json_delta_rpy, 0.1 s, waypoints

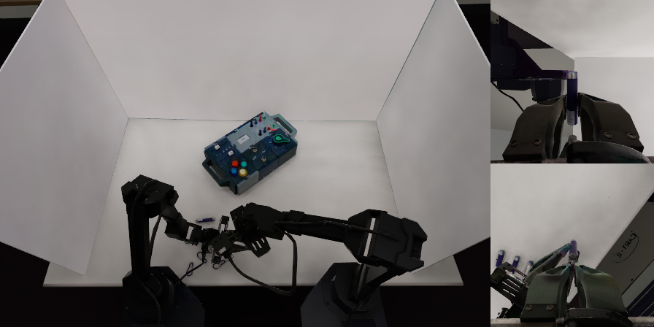R 145 4 172, 0 1 -100, -88 -48 -1, 2. L 145 12 107, -17 -95 -26, 98 -17 -1, 12. Camera -127 5 1078, 51 0 -86, -3 -100 -2

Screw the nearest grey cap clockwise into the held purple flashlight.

{"right": {"position": {"x": -3.2, "y": -4.1, "z": -10.7}, "rotation": {"roll": -0.4, "pitch": 0.1, "yaw": -0.1}, "grip": 0.00}, "left": {"position": {"x": 0.2, "y": 0.0, "z": 0.3}, "rotation": {"roll": 0.1, "pitch": -0.3, "yaw": 0.0}, "grip": 0.00}}
